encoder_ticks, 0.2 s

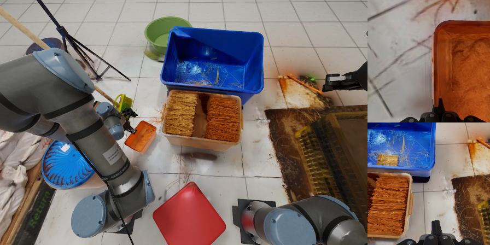R joints -73 -54 -112 -78 81 16, 372 -380 671, 47 -3 -88, -3 -100 2, 0. L joints -58 -128 -132 -13 83 57, 436 380 95, 1 -15 -99, -43 -89 13, 3. Camera 71 -3 1015, 44 5 -89, 6 -100 -3
1219,1437,778,1157,2965,2227,0,1389,590,541,1898,2988,2700,3

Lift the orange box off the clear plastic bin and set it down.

1219,1437,778,1157,2965,2227,0,1389,581,543,1907,2989,2701,0
